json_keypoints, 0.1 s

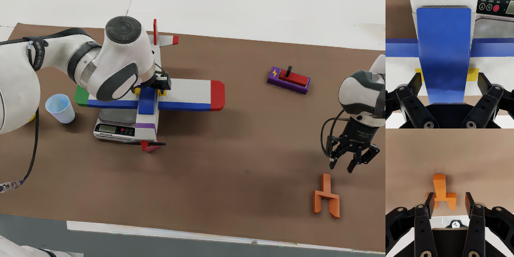R 355 -423 66, -48 7 -87, -13 -99 0, 50. L 524 183 140, 28 2 -96, -6 100 0, 87. Camera -4 8 856, 49 3 -87, 9 -100 2
{"right": {"points": [412.2, -431.5, 170.9, 359.3, -388.6, 66.1, 349.9, -458.1, 65.8]}, "left": {"points": [489.4, 181.2, 255.1, 520.4, 236.5, 140.2, 526.6, 130.0, 140.1]}}

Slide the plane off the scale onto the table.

{"right": {"points": [412.3, -431.6, 170.9, 359.4, -388.9, 66.0, 350.1, -457.9, 65.8]}, "left": {"points": [494.5, 178.1, 253.2, 527.7, 212.4, 138.5, 531.5, 148.1, 138.5]}}
